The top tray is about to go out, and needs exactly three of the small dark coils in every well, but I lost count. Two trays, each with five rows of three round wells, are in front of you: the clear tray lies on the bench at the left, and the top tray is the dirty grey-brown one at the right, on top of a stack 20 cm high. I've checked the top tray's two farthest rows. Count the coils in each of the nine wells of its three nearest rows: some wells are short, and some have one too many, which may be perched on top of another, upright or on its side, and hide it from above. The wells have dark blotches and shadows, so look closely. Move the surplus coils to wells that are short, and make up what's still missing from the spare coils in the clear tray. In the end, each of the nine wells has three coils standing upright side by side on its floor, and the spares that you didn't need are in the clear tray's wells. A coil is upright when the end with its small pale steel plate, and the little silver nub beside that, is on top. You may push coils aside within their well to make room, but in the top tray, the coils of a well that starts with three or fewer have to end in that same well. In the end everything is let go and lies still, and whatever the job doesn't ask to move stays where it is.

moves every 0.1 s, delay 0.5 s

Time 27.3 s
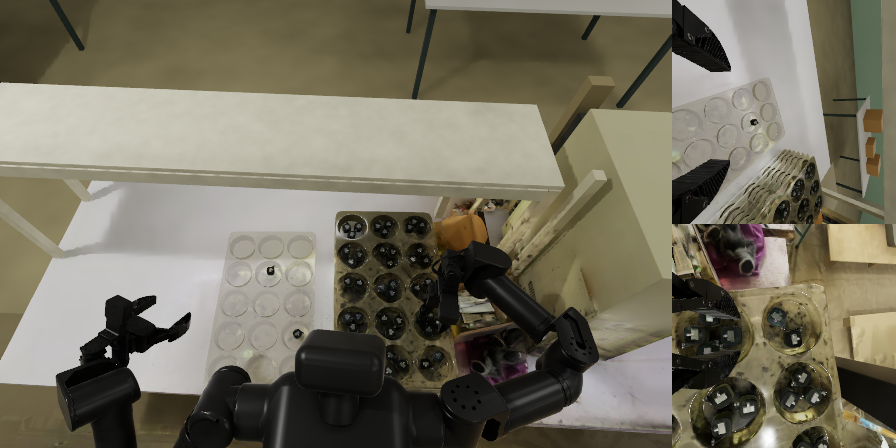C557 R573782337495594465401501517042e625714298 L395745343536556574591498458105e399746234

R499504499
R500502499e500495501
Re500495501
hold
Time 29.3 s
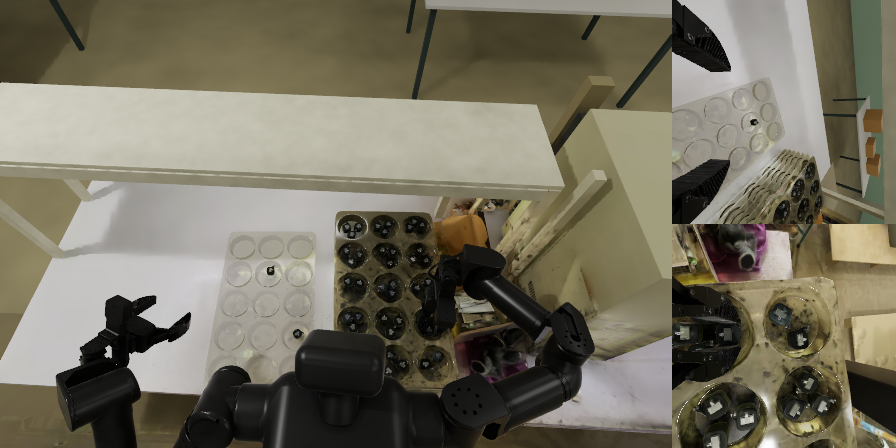C557 R573787337495593464401501516029e625712300 L395745343536556574591498458105e399746234

R503483483501487501490e504485496
R505490476501479501490
R505496468500472500490
R506497465500467501490
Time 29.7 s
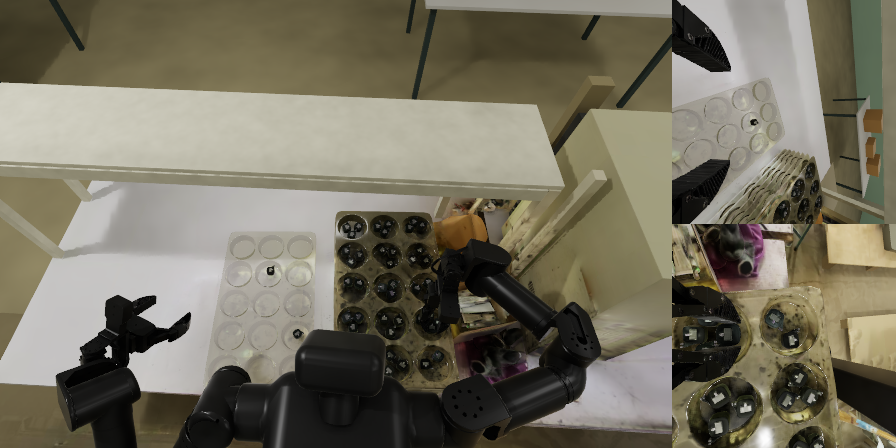C557 R573776336495593464401501515029e626709299 L395745343536556574591498458105e399746234

R507499465500466501490
R507501466500467500490
R505504470500473500490
R504506475500479500490
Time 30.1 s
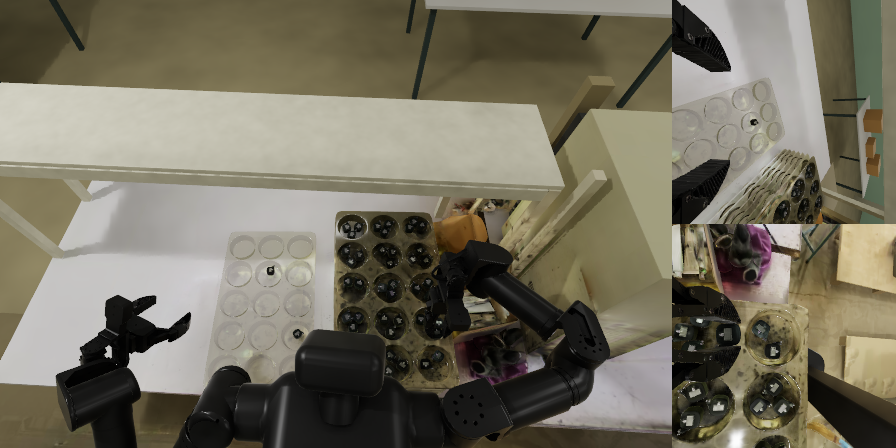C557 R574772327504593465401500488029e627704298 L395745343536556574591498458105e399746234

R503508482499488500490
R502509488499494500490
R501508493e499492502
R500506495e498489503
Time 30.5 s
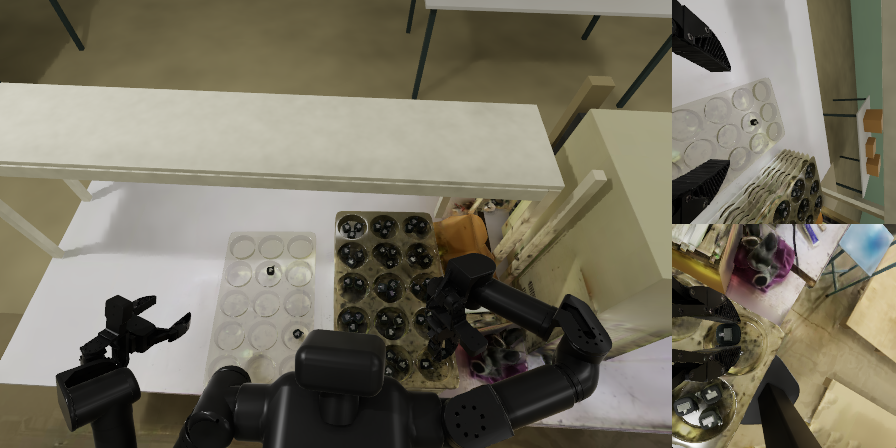C557 R577772313518594470416499446029e627701298 L395745343536556574591498458105e399746234

hold
hold
hold
hold
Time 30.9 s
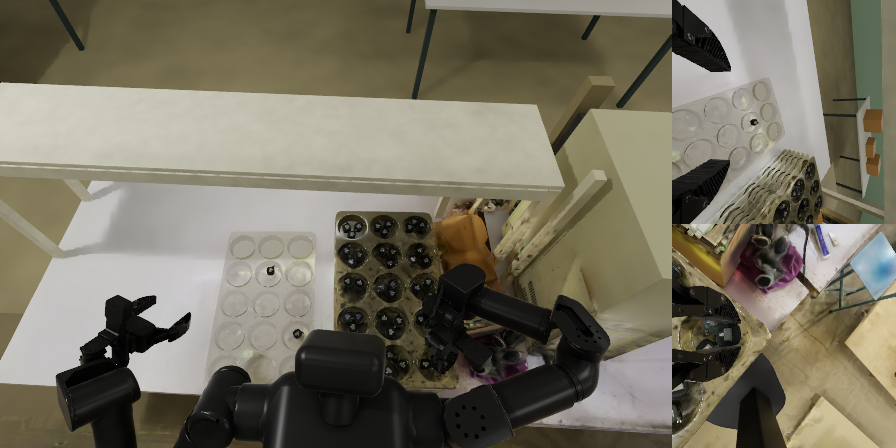C557 R578776307521593471422498437029e626700299 L395745343536556574591498458105e399746234

R500504500
R500508499
R499513499
R499515500e497498506
